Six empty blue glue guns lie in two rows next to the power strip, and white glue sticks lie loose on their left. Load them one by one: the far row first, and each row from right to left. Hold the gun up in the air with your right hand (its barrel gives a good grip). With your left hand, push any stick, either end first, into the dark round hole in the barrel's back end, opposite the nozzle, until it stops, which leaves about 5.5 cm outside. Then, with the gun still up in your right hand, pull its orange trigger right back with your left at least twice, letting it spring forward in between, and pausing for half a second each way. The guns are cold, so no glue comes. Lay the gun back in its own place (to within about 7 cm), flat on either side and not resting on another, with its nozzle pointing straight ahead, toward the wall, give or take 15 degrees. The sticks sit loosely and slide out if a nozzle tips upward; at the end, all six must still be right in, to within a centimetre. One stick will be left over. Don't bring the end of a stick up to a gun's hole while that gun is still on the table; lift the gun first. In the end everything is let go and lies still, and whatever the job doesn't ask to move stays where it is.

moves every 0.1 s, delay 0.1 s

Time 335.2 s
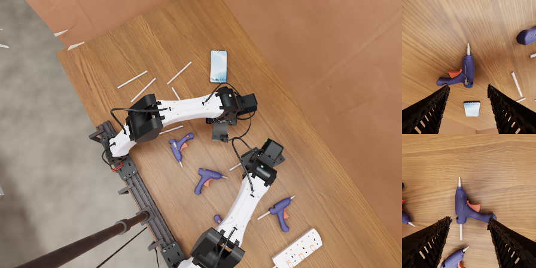C578 R555728270521596517550504413062 L523729318499599514400498507063

R477476466501509490500
R481476470501509490500
R484478474501508491500
R487482478501507492500
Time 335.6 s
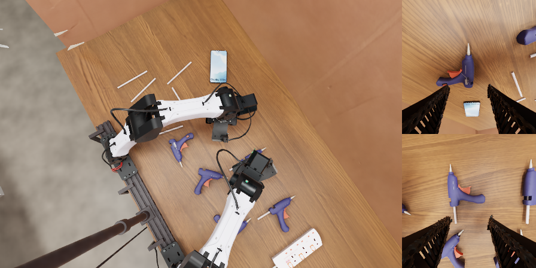C578 R547723260529595515544501410062 L523729318499599514400498507063

R490486483501506493500
R492487486501505494500
R492488488502504494500
R492489488502504495500
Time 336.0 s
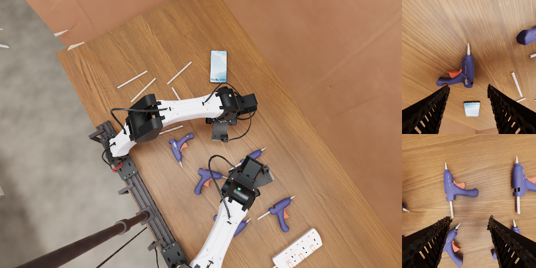C578 R545721256532594514541499409062 L523729318499599514400498507063

R492489489501503495500
R493490490501503495500
R493491489501503495500
R493491489501503496500
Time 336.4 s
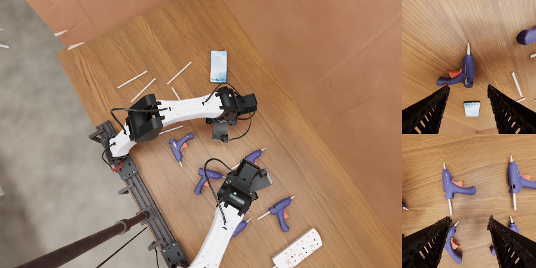C578 R543719254535593514539499408062 L523729318499599514400498507063

R494491491501503496500
R496492494501502496500
R496494495501502497500
R496495495501502497500
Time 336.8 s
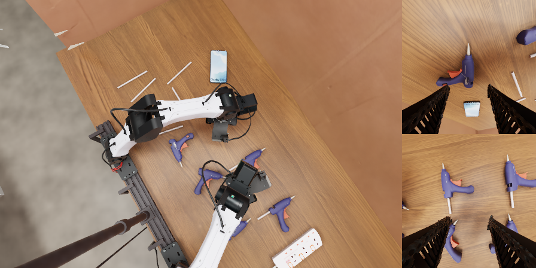C578 R543719253536592514538499408062 L523729318499599514400498507063

R496495495501501497500
R496494495501501497500
R498494498
R500496499
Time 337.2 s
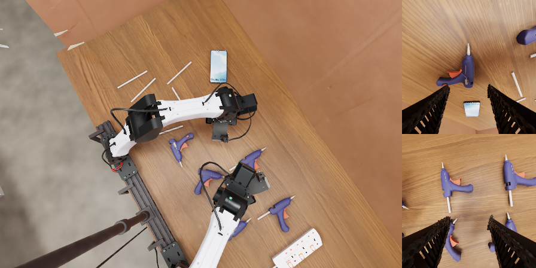C578 R542717252537592514538499407062 L523729318499599514400498507063

hold
hold
hold
hold
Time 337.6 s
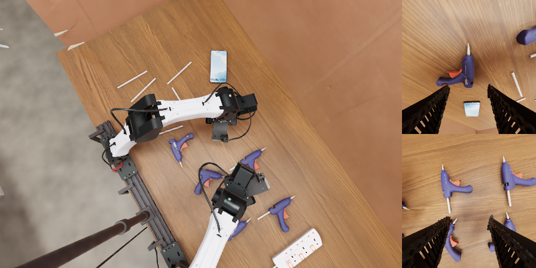C578 R542717252538591514537499407062 L523729318498599514400497507063

hold
L501508496497500500500
L502517493493499500500
L502527491490498501500
L500533489487497501500
L498531489487497501500
L494528491490497502500
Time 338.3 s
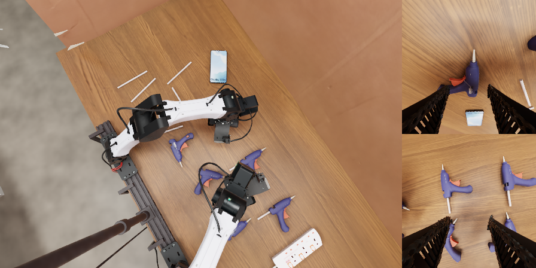C578 R542717252538591514537499407062 L526736315499600507400499507063

L492525495492497502500
L492523497494498502500
L491518498495498503500
L491516498496498503500
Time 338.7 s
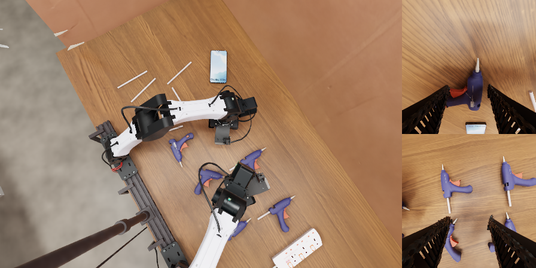C578 R542717252538591514537499407062 L526741314499600503400499506063

L491515499496498502500
L491516499496498502500
L490516498496499502500
L490515499497499503500
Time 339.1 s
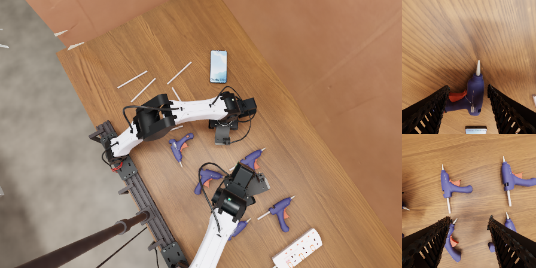C578 R542717252538591514537499407062 L527743314500600503400500506063

L490515499497498503500
L491514499497498502500
L491514499497498502500
L490512499497499503500
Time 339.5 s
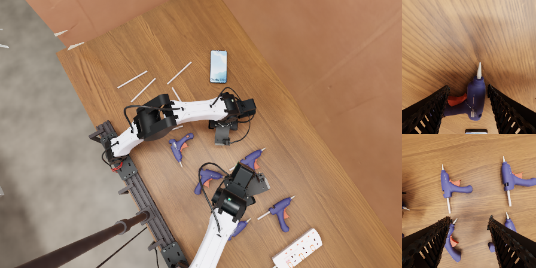C578 R542717252538591514537499407062 L527745314500600503400500505063

L490510499497499503500
L491510499497499503500
L491509499497499502500
L491509499497498502500
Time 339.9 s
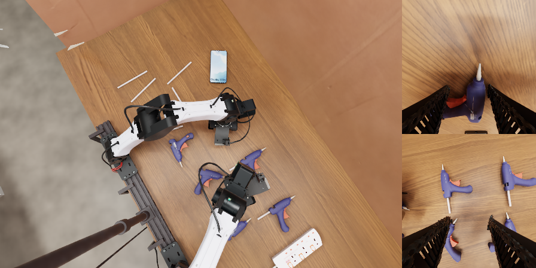C578 R542717252538591514537499407062 L526746314499600503400499505063

L493507499497499502500
L496504500
L496503500
L496503500
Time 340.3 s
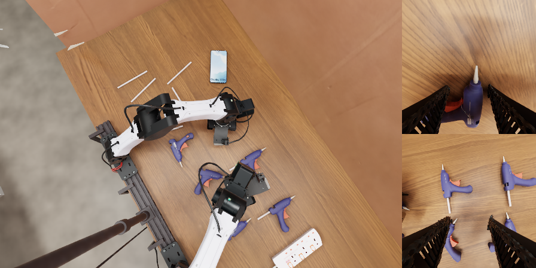C578 R542717252538591514537499407062 L525746314499600500400499504063

L496503500
L496503500
L496503500
L497503500
L497503500
L497503500
L497503500
L497503500
L497503500
L497503500500500501460
L497503500500500501460
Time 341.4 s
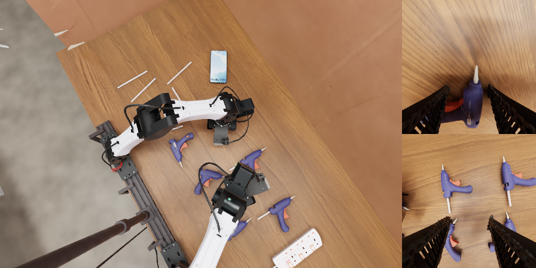C578 R542717252538591514537499407062 L526746314500600500400500504042

L496500500500500502460
L496500500500500502471
L496500500500500502471
L496500500500500502471
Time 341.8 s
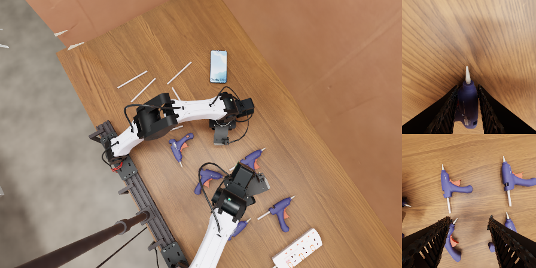C578 R542717252538591514537499407062 L526746314500600500400500504030

L496495500500496502490
L496489500500492502490
L497487500500484501490
L501484502501478500490
L506482502502474498490
L510479503502471497490
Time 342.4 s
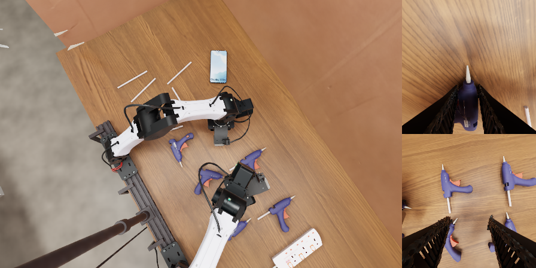C578 R542717252538591514537499407062 L522746313494600498401494488030

L516479503503470495490
L521478503504470494490
L525479502504470493490
L526481501504470493490
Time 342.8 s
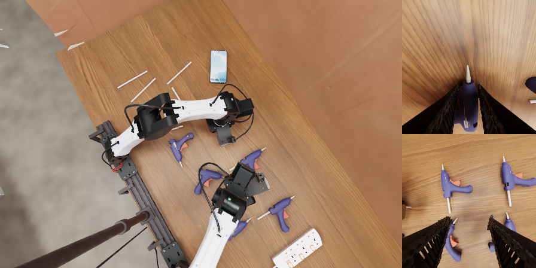C578 R542717252538591514537499407062 L522745313492600498409492460030

L527482500504470494490
L526482500504470494490
L527482499504471493490
L527481497504471493490
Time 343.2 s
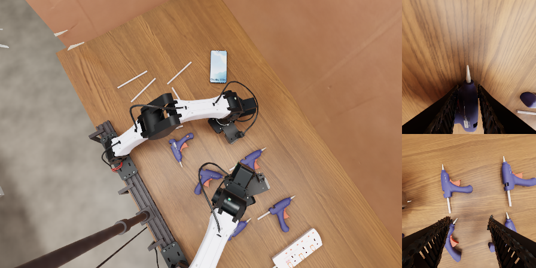C578 R542717252538591514537499407062 L525745314492600497425492434030

L527481496504471493490
L527481496504471493490
L527481496504471493490
L527481496504471493490
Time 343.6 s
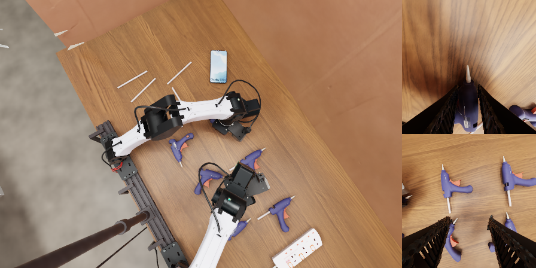C578 R542717252538591514537499407062 L528745313492600498447494416030

L526481496503472493490
L526481496503472493490
L526481496503471493490
L527482495503471493490
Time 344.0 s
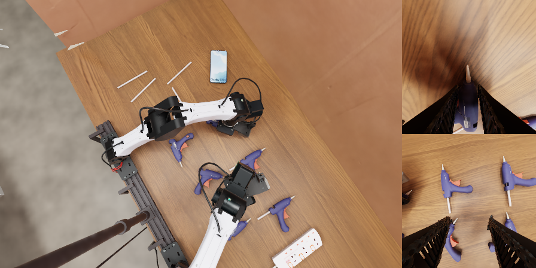C578 R542717252538591514537499407062 L531745313492600498476496403030

L526484495503471493490
L525485495503471493490
L522488495503472494490
L521490495503472494490
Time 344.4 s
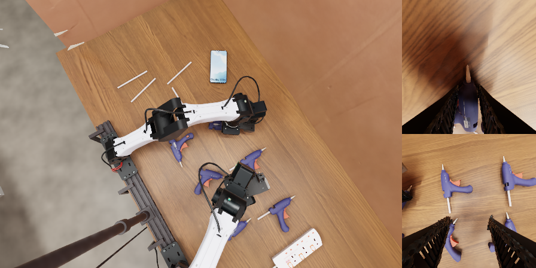C578 R542717252538591514537499407062 L533746313492600498501498400030

L519493496503479494490
L517496496503486494490
L515495496502493495490
L514495496502497495490
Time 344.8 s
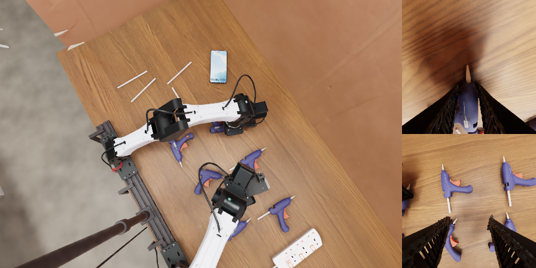C578 R542717252538591514537499407062 L534746313493600498520499402030

L514495496502500495490
L514495496502501495490
L514495496502501495533
L514495496502501495533
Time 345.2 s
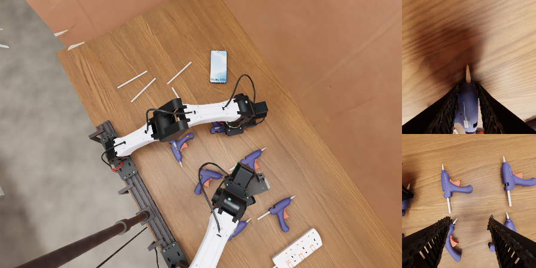C578 R542717252538591514537499407062 L534746313494600498521499402036

L512495497502501496526
L506495501
L505495502
L504495501
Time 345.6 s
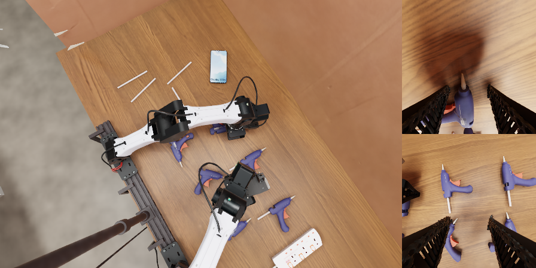C578 R542717252538591514537499407062 L536746311496600499520500402062

L503496501
L507491501
L511486502
L510466502
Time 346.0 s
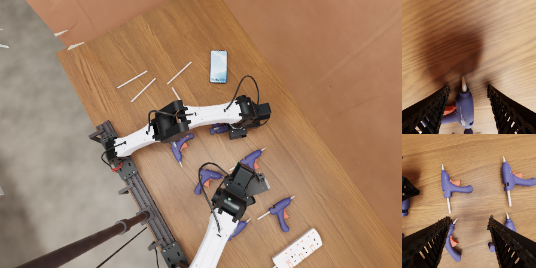C578 R542717252538591514537499407062 L539744312497600499520500402062

L509449501
L508459501
L509479501501500495500
L501498499
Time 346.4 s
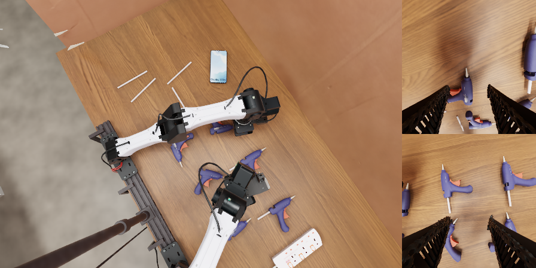C578 R542717252538591514537499407062 L542731313500600500520500402062

L496503498
L496503498
L496503498
L496503498
L496502499
L497500500
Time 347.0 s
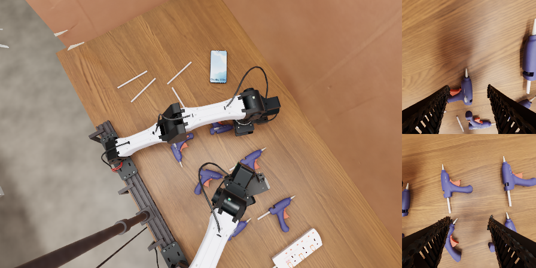C578 R542717252538591514537499407062 L541732312498600499520500402062

L499498500
L500497500
L500497500
L500497501
L501496501
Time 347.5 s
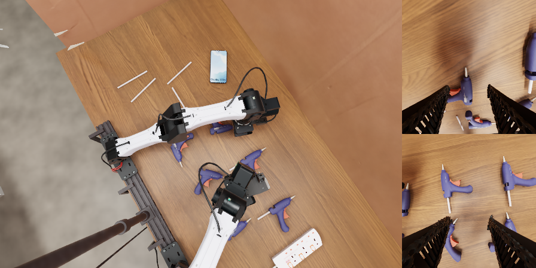C578 R542717252538591514537499407062 L541733312496600499520500402062

L502495501
L502494501
L502495501
R497504512500501500500 L492495509502498495482
R493507524501502501500 L482495516503496492482
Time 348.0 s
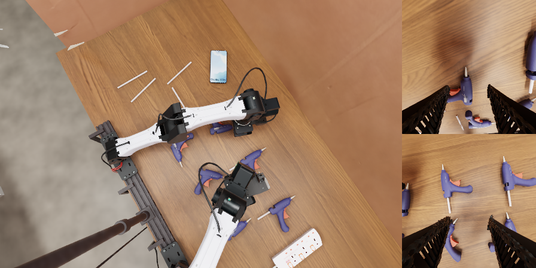C578 R542717252538591514537499407062 L542734312499600500520500402053

R492511537501504501500 L466491521505495492491
R493517541501507501500 L462487529506492490500
R494520541500509501500 L460490532507492490500
R495518540501509501500 L459496530507492490500
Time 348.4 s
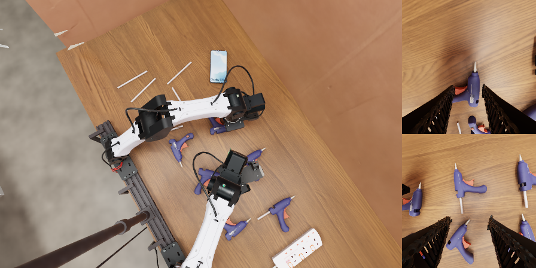C578 R537720265536592517537502407062 L532732319513599505527502404045

R496517540501510500500 L459499529507492491500
R495518538500510500500 L459499528507493491500
R498516526499508500500 L470499521506495495500
R498517526499508500500 L470499520506495495500
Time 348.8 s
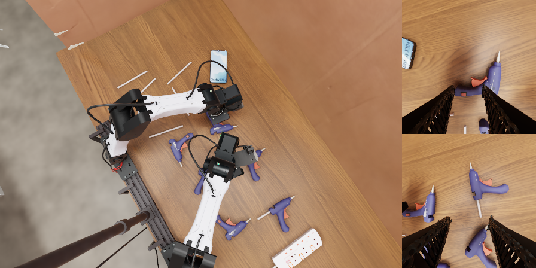C578 R534723279536592518533505406062 L521732327524596513536504407045

R499517530500509500500 L470500522506495492500
R496519539501509499500 L461501526507493491500
R496520526499507500500 L470499521505495494500
R497520526499507500500 L470500519505496494500
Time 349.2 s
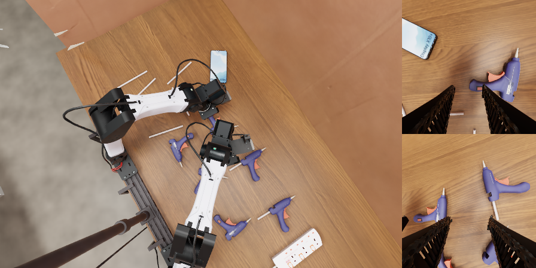C578 R531726290536592518528508404062 L512731334534592522544505410045

R498519530499508499500 L469502521506495492500
R496521538500508499500 L461503524506494491500
R494524533499507499500 L459501525506494490500
R496523527499507500500 L460502524506494490500
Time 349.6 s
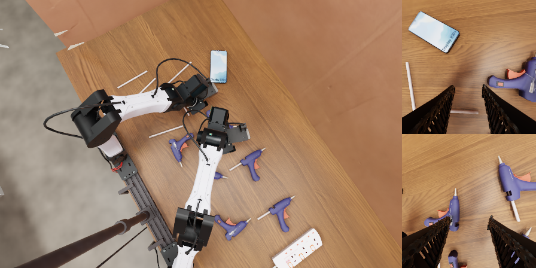C578 R528729302535592518524510403062 L501731344543583535554507416045

R499520522499507499500 L462503521505495490500
R502516514499506499500 L463505520504496490500
R503516506498505498500 L463505519504496489500
R504515500497504498500 L464505518504496489500
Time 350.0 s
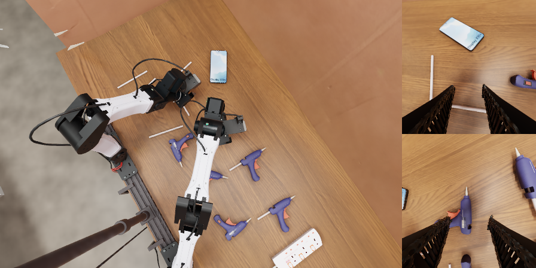C578 R528730307535592518521511403062 L490731352550574545562506422045

R505515498497503498500 L466505516504497489500
R504516497497503498500 L470505514504498490500
R504516497496502498500 L475505510503499492500
R503515497497502499500 L480505506502500493500
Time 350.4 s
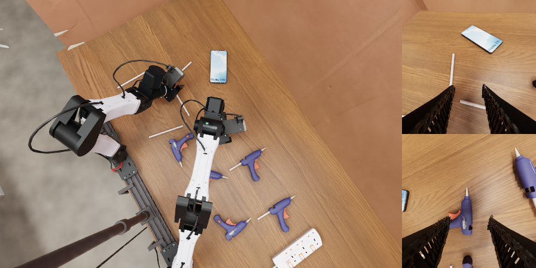C578 R528732307537592516519510402062 L479730360555563555569503428045

R502511499 L487505502500502495500
R501503499 L489506501499502496500
L490506501500502497500
L490507501
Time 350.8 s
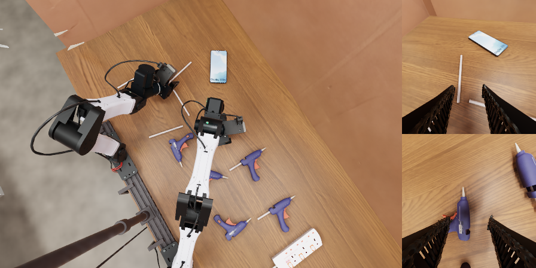C578 R529734306537592515518508402062 L475729363557558558570501429045

L490510499499501499500
L491510500499501499500
L491512499498501499500
L490513499498501499500
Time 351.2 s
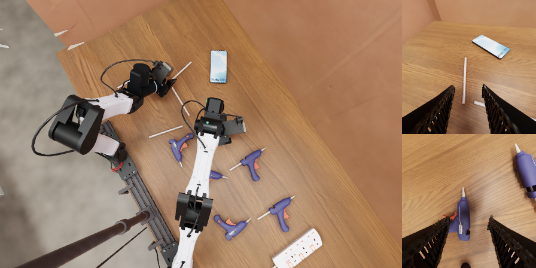C578 R529734307537592515518509402062 L473728365558556559571501430045

L492513498
L494513496497502500500
L497512495497502501500
L497512495497502501500
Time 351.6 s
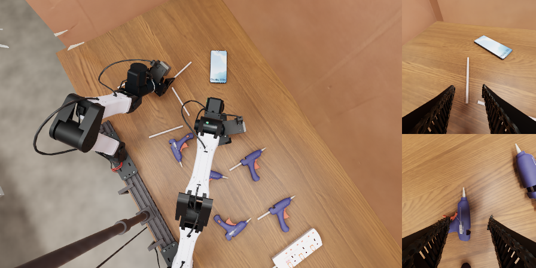C578 R529734307537592515518509402062 L472729365559555560571500430045

L497512495497502501500
L497511495497502501500
R500498500 L498509496
R500498501 L499505497
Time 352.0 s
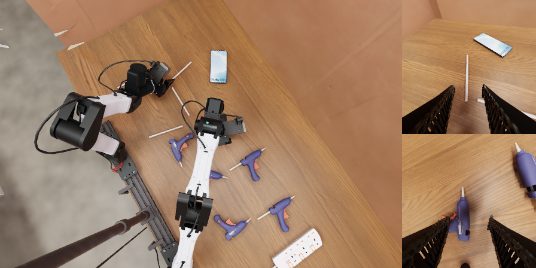C578 R529735306537592515518508402062 L471731365559556558571499429045

R500497501 L499503498
R500497501 L500501499
R500497501
R500498501
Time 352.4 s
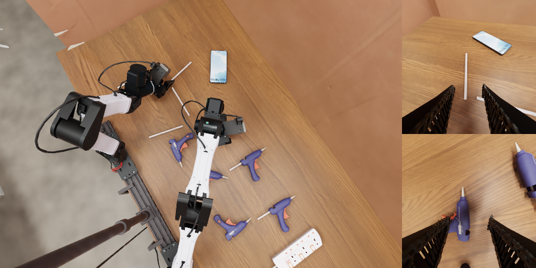C578 R529735306537592515518508402062 L471732364559557557570499429045

R500498501
R500498501
R505501508 L503505506502499499500
R510504515502498499500 L505511511504499498500
R515516522503497499500 L506519512504498498500
R515535519500496500500 L506522510503498499500
R513544511497497500500 L503523505498498500500
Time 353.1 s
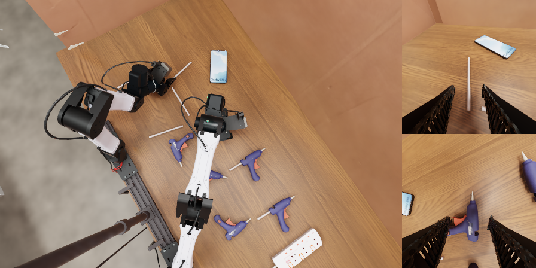C578 R530733313539590521521514403062 L473735369561549562570502429045

R509543503496498501500 L501523501495498502500
R505532500496499501500 L501517501496498502500
R502526497494499502500 L502511503497498501500
R502528496493499502500 L503506505
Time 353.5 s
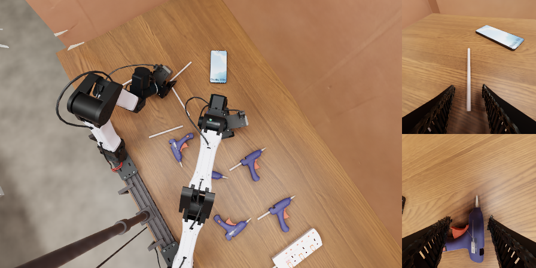C578 R532740314538590519522512403062 L472743368559555559571499429045

R502527498495499502500 L504503506499499500500
R502523498497499502500 L504501507
R502519498 L504500507
R503520497497500501500 L504501506500499500500
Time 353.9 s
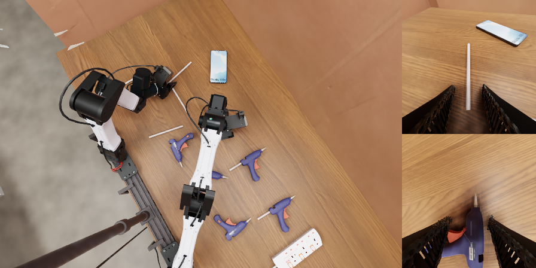C578 R532742315538591519522512403062 L472745368559556558571499429045

R502522495496500501500 L503502505
R502521495496500501500 L503502505
R502521494496500501500 L503501504
R502521494496500501500 L503501504
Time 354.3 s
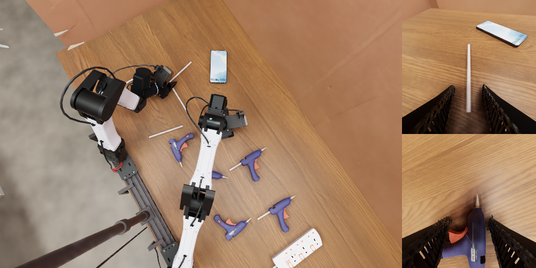C578 R532742315538590520522512403062 L472745368559555558571499429045

R502521494496500501500 L503501504
R502518494496500501500 L503501504
R502517495496500501500 L502501503
R502515495496500501460 L501501502499499501460
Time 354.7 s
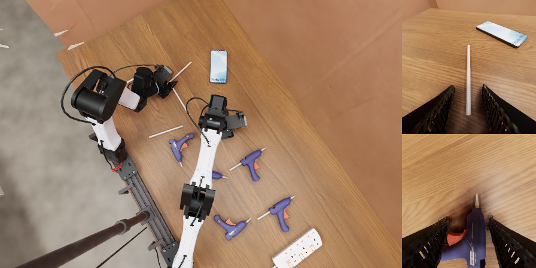C578 R532745314538591518522510403051 L473745369560556558571498429033

R502510496498500501460 L500501501499499501460
R500508499499500501460 L499500502500499501480
R499507500499500501470 L498500502500499501495
R499507499499500502470 L498500501500499500495
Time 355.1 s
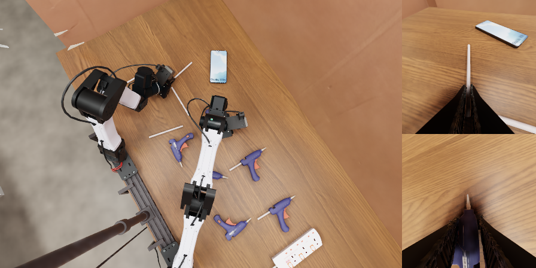C578 R533746314538591517522509403030 L474745369559556558571498429006

R499507499499500502470 L498500501500499500495
R499499499500500501490 L498492500
R499491499 L499484500
R499476499502500500490 L499469500
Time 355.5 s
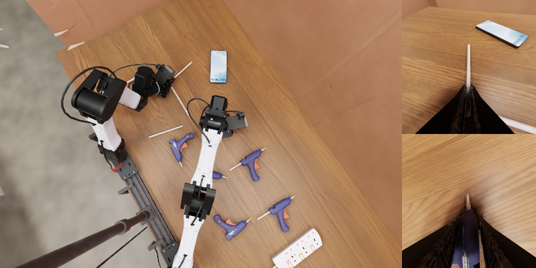C578 R533746314538591517522509403030 L473744369558558557571498430006

R499461501504500500490 L500456502
R500461501504500500490 L503459505505500498495
R501462506506500499490 L507466509508501496495
R503465510507500497490 L506479507506501496495
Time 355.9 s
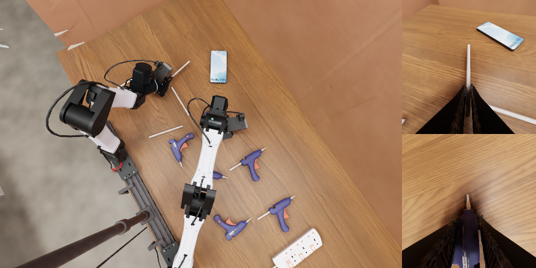C578 R532744312535592515522507403030 L472737368556560557572498431006

R502470507506500497490 L504485504504501497495
R502473507506500497490 L504486503504502497495
R502474506505500497490 L504485503504502497495
R501475504504500497490 L505486503503502497495
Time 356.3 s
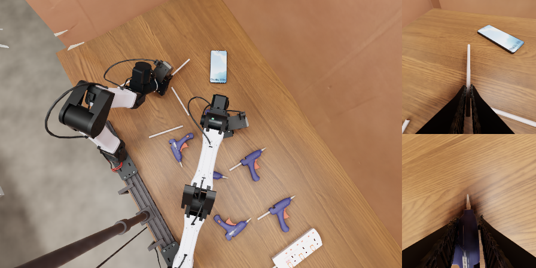C578 R532743313535592516522508403030 L472737369556559558573499431006

R501475504504500497490 L505488502503502497495
R502476505505500497490 L504493501502502498495
R502477505505500497490 L503497500
R502479504504500497490 L502498500
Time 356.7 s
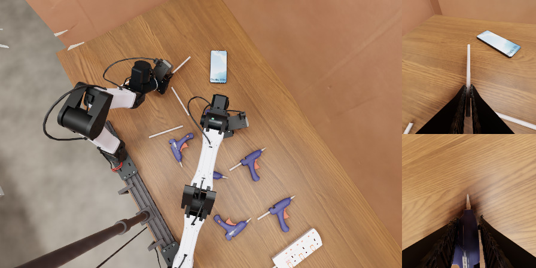C578 R533740313536592517522510403030 L473734369558557559572499430006

R501487501 L501498500
hold
R500505498
R500506498
